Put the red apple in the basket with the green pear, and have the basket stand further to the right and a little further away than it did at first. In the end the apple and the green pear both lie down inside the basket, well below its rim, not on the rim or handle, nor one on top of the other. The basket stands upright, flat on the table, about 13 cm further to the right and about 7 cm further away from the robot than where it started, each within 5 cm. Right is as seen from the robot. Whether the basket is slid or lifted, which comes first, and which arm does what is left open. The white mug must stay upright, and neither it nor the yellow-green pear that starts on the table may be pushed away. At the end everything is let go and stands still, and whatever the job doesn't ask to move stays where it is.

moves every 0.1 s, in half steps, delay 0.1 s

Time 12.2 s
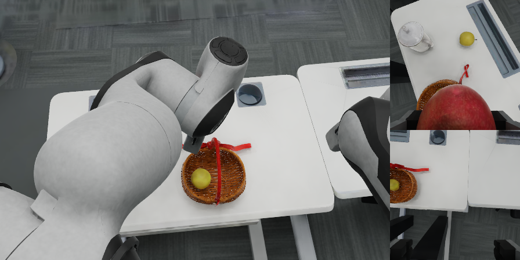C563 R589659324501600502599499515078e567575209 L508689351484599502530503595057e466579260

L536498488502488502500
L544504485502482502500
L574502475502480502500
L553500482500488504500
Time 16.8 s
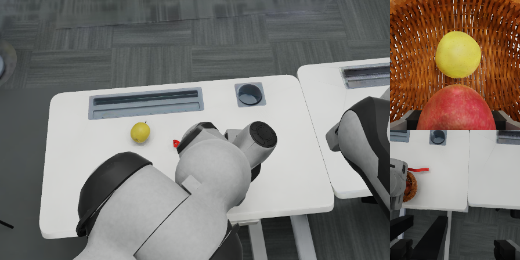C563 R589659324501600502599499515078e567575209 L524745338478598500499500600057e492608275

L500504500498500502514
L502500500498500502513
L502500502500500500509
hold
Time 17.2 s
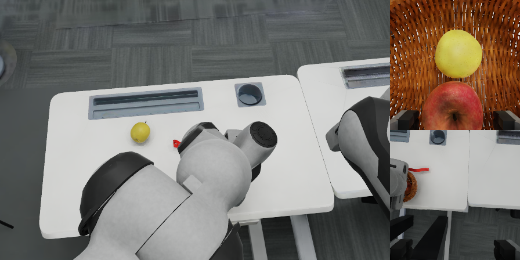C563 R589659324501600502599499515078e567575209 L525746338477597499499500600070e492608275

hold
hold
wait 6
L506474501
L512448499
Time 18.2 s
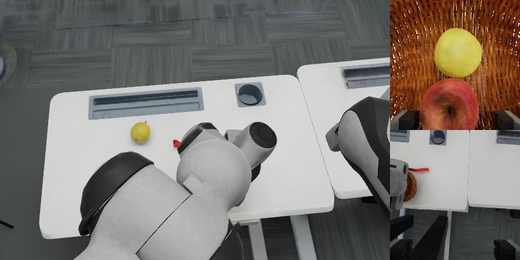C563 R589659324501600502599499515078e567575209 L525746338478598500499500600068e492607274

L518408498
L521390496
L515402496
L506422497
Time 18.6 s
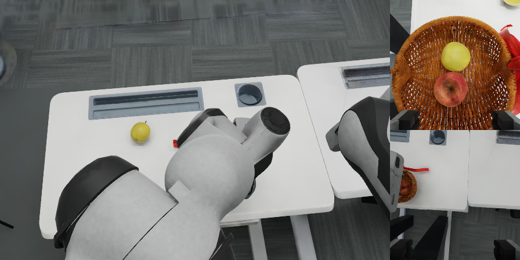C563 R589659324501600502599499515078e567575209 L529728339478598500499500600068e488599269

L498454496498516500476
L498466498496532498476
L496470498497536496491
L496470500497536496510
